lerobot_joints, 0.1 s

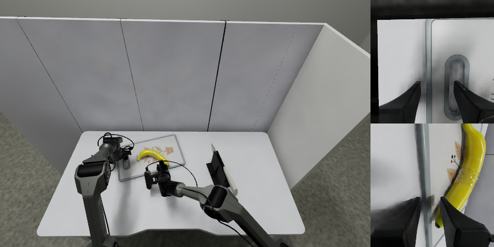R joints 58 146 -105 -69 36 3, 400 146 22, 70 23 -68, 65 19 73, 29. L joints 10 127 -87 7 46 -12, 450 383 24, 17 6 -98, 33 -95 0, 52. Camera -106 36 940, 68 -1 -73, 1 -100 2
{"right_j1.pos": 57.6, "right_j2.pos": 145.6, "right_j3.pos": -105.3, "right_j4.pos": -68.8, "right_j5.pos": 35.6, "right_j6.pos": 2.5, "right_grip.pos": 29, "left_j1.pos": 9.8, "left_j2.pos": 126.6, "left_j3.pos": -87.2, "left_j4.pos": 6.6, "left_j5.pos": 45.6, "left_j6.pos": -11.7, "left_grip.pos": 52}

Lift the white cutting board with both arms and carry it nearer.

{"right_j1.pos": 57.5, "right_j2.pos": 146.8, "right_j3.pos": -105.0, "right_j4.pos": -70.1, "right_j5.pos": 34.9, "right_j6.pos": 4.2, "right_grip.pos": 28, "left_j1.pos": 9.8, "left_j2.pos": 126.6, "left_j3.pos": -87.1, "left_j4.pos": 6.5, "left_j5.pos": 45.7, "left_j6.pos": -11.7, "left_grip.pos": 51}
